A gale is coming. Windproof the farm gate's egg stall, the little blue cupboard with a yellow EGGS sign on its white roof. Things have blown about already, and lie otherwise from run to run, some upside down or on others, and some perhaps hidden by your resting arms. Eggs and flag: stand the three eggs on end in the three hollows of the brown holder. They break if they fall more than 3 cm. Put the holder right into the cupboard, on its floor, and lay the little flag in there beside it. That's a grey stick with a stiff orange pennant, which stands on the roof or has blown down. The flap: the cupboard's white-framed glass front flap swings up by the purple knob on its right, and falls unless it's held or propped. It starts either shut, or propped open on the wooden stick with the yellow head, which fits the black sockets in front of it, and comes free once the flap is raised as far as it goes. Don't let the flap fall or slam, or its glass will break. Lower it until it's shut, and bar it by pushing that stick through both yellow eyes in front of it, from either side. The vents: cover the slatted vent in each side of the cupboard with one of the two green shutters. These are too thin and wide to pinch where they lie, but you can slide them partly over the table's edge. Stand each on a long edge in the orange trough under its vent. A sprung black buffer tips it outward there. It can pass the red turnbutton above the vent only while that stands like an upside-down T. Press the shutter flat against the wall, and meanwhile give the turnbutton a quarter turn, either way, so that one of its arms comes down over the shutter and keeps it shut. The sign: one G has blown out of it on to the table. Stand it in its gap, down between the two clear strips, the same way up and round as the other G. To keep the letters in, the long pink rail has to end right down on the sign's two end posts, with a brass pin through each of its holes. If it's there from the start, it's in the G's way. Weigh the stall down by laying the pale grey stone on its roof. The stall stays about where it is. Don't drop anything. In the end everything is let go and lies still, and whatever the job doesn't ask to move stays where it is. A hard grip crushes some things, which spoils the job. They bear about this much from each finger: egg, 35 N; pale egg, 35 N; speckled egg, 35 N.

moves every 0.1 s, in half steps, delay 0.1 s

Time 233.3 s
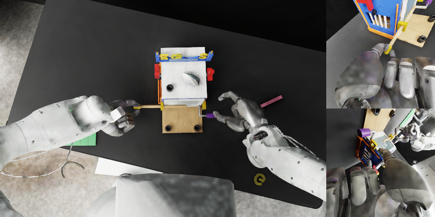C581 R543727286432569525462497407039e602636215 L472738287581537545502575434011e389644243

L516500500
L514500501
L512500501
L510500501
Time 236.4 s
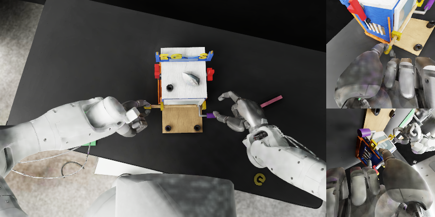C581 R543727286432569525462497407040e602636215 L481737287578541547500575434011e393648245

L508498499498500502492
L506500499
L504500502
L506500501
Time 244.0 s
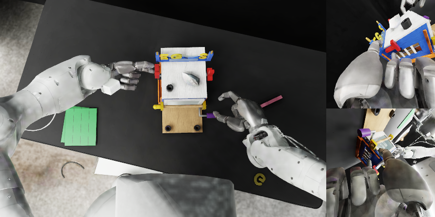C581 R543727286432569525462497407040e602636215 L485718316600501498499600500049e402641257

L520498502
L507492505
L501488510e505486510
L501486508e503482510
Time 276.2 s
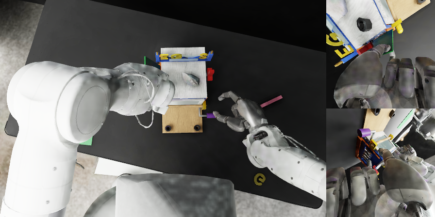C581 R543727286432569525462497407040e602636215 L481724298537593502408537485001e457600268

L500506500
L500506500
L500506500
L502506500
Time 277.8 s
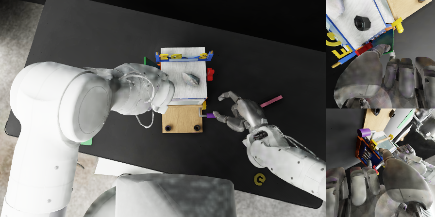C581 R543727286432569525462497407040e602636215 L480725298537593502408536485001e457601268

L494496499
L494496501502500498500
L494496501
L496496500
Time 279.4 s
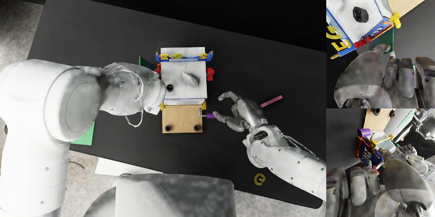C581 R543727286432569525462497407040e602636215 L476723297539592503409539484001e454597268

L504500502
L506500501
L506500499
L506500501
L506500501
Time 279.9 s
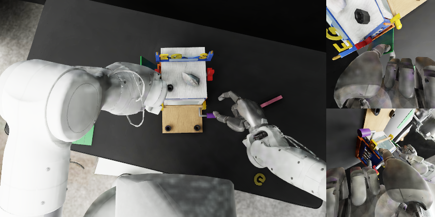C581 R543727286432569525462497407040e602636215 L477723298539592503409539485001e455598268

L506500499498498502500
L506500499
L506500501
L504500502
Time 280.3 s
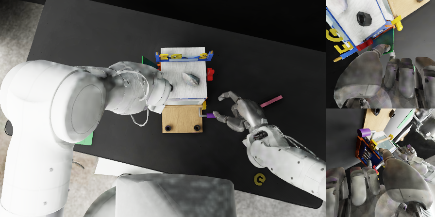C581 R543727286432569525462497407040e602636215 L478723298538592502409538484001e456598268

L506500501500498502500
L504500500
L504502500
L504504500
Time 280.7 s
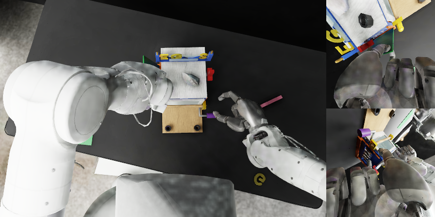C581 R543727286432569525462497407040e602636215 L480723298537593503409537483001e457599268

L504504500
L504504500498500502500
L506504499
L504502500500500502500
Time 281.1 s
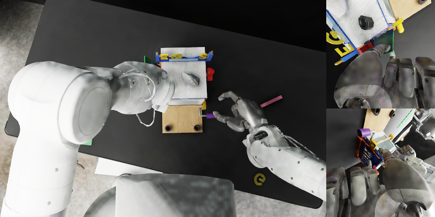C581 R543727286432569525462497407040e602636215 L480723298537593502409537483001e458599268

L500504498
L500506498
L500506500
L500506500
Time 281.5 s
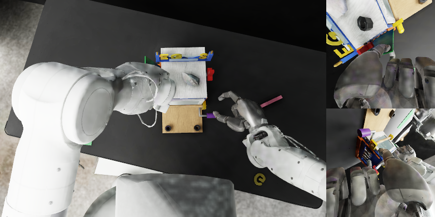C581 R543727286432569525462497407040e602636215 L481724298536593502408536483001e459600268

L502506500
L502506500
L500506498
L500506498
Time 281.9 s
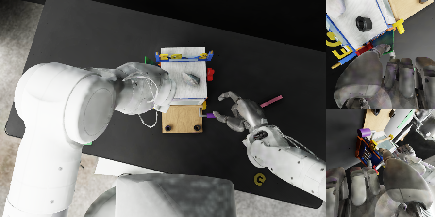C581 R543727286432569525462497407040e602636215 L481726298536593502408536483001e459602268

L500506500
L500506500
L500506498
L500500500
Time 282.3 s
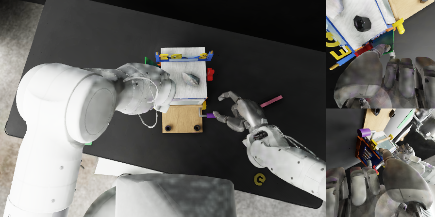C581 R543727286432569525462497407040e602636215 L481727299536593503408536483001e459602268

L500500500
hold
hold
L500492498
L500484498
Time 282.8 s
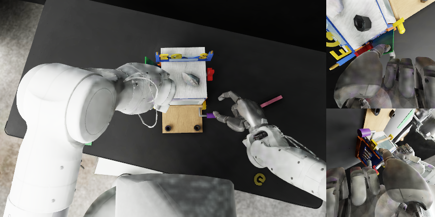C581 R543727286432569525462497407040e602636215 L481726299536593502408536483001e459602268

L496488500
L494494501
L492496499
L492496501
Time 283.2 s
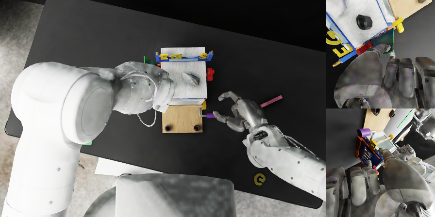C581 R543727286432569525462497407040e602636215 L480724298536593502408536483001e458600268

L492496501502500498500
L494496501
L496496500
L496498500
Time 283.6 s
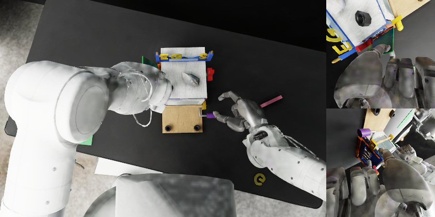C581 R543727286432569525462497407040e602636215 L479724298537593503409537483001e457599268

L494498501
L494496501500500498500
L494496501
L494498501
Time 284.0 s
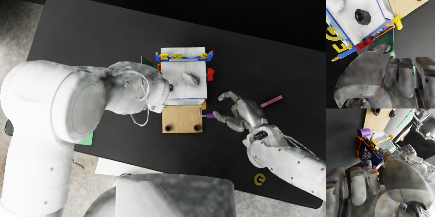C581 R543727286432569525462497407040e602636215 L478723298538593502409537483001e456598268

L494498501
L494496501
L494496501
hold
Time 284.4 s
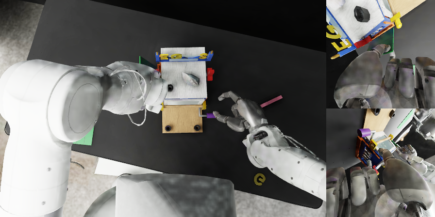C581 R543727286432569525462497407040e602636215 L476723298538593502409538483001e455598268

hold
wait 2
L504500502
L506500501500498498500
L506502499
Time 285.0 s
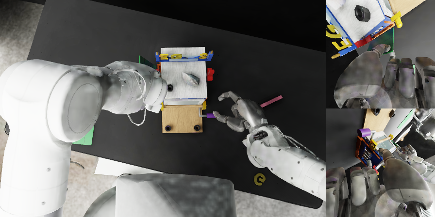C581 R543727286432569525462497407040e602636215 L476722298538592503409538483001e455597268

L506502499
L506502499
L506500499500498502500
L506500499
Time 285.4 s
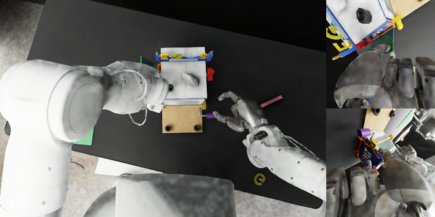C581 R543727286432569525462497407040e602636215 L478723298538592503409538482001e455598268

L506502499
L506502499
L506500499
L504500500
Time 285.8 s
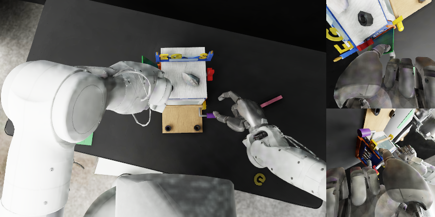C581 R543727286432569525462497407040e602636215 L479723298538592503409538482001e456599268

L504502500500498502500
L506504499
L506504499
L504504500498500502500
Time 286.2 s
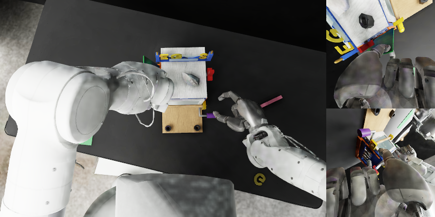C581 R543727286432569525462497407040e602636215 L480723298537593504409537481001e457599268

L504504500
L502504500
L500504498
L500506498
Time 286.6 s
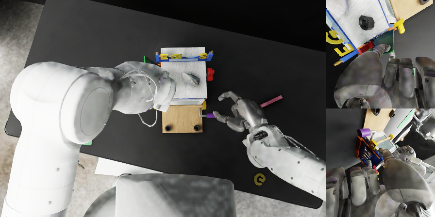C581 R543727286432569525462497407040e602636215 L481724299537593503409536481001e458600268

L500506498
L500506498
L500506500
L502506500
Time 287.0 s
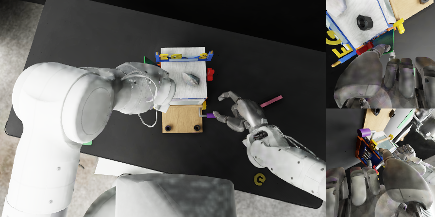C581 R543727286432569525462497407040e602636215 L481725298536593503409536481001e458601268

L502506498
L500506498
L500506498
L500508498
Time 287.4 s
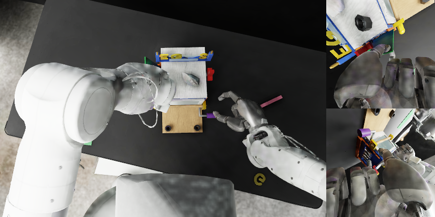C581 R543727286432569525462497407040e602636215 L481726299536593503409536481001e459602268

L500508498
L500508498
L500504498
L500504498
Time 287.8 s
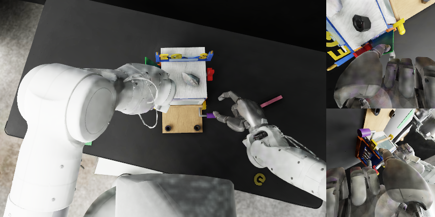C581 R543727286432569525462497407040e602636215 L481728299537593503409537481001e459604268

L500506498
L500508498
L500500500
L500500500
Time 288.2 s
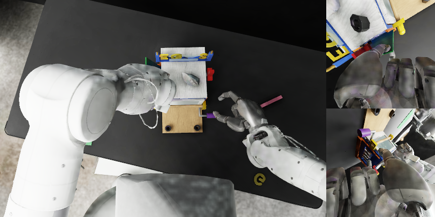C581 R543727286432569525462497407040e602636215 L481729299536593503409536481001e459604268

hold
hold
L500492498
L500484498
L480474498502500498500
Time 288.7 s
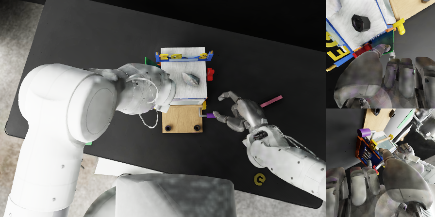C581 R543727286432569525462497407040e602636215 L481727299536593503409536481001e458603268

L459464496501500494500
L472476499
L494494501
hold
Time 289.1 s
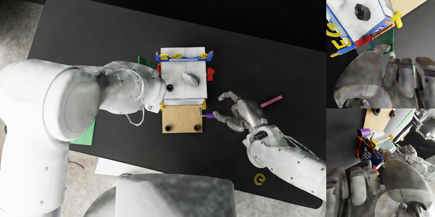C581 R543727286432569525462497407040e602636215 L476722298539592503410539482001e454598268

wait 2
L502500500
L504500502502500502500
L506502501
L508502499
L506500499502500502500
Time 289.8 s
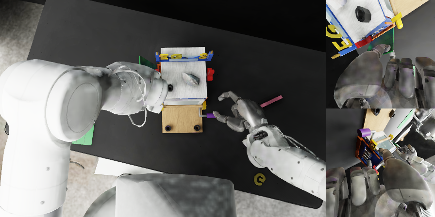C581 R543727286432569525462497407040e602636215 L477723298538592504409538482001e455598268

L506500499
L506500499
L506500501502500502500
L506502499
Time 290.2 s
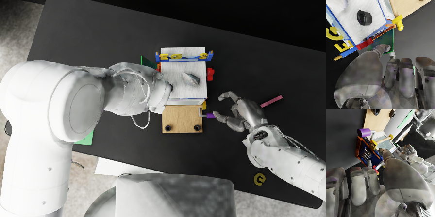C581 R543727286432569525462497407040e602636215 L478723298538593505409538482001e456598268

L506502499
L506500501502500502500
L506502499e516500496
L504504500
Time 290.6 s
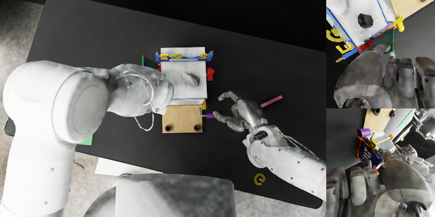C581 R543727286432569525462497407040e602636215 L480723298537593507409537483001e457599268

L504502502
L504504500500500502500
L506504499
L504502500
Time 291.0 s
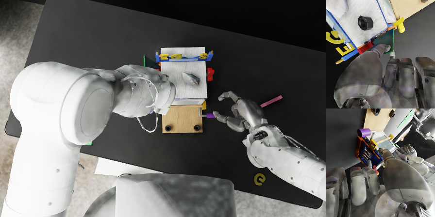C581 R543727286432569525462497407040e602636215 L481724298536593507408537483001e459599267

L500504500
L500506500
L500506500
L500506500
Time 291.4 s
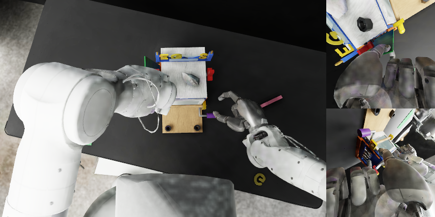C581 R543727286432569525462497407040e602636215 L481725298536593507408536483001e459600268

L500506500
L500506500
L500506500
L500506500
